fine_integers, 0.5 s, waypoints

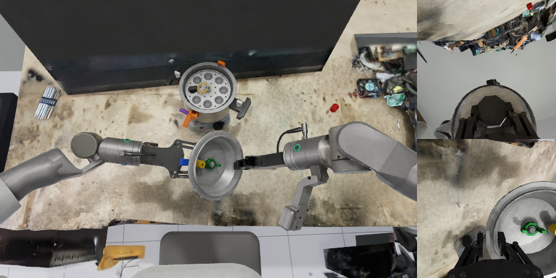R 324 -78 176, 10 62 -78, -13 78 61, 22. L 336 20 173, -8 -98 -19, 93 -14 34, 42. Camera 146 0 849, 34 0 -94, 0 -100 0
32420,-7761,17553,-1388,28368,9889,2203,33571,1959,17287,15673,9997,-9307,4166

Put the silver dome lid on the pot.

32036,-9678,19855,-1386,28378,9864,2224,33587,1952,17327,15673,9997,-9307,0
